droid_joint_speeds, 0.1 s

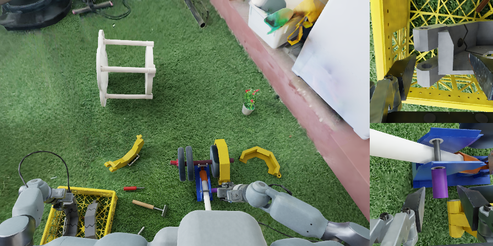R joints -47 31 -31 120 -7 -32 -36, 285 -94 206, 19 42 -89, 96 9 25, 39. L joints 30 -8 55 -58 -3 -21 39, 220 703 132, -1 0 -100, -100 -8 1, 59. Camera 63 58 1472, 43 2 -90, 3 -100 -1

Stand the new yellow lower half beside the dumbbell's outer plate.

[0.00, 0.00, 0.00, 0.00, 0.00, 0.00, 0.00, 0.61, -0.16, 0.31, -0.13, -0.39, -0.05, 0.10, 0.28, 0.41]
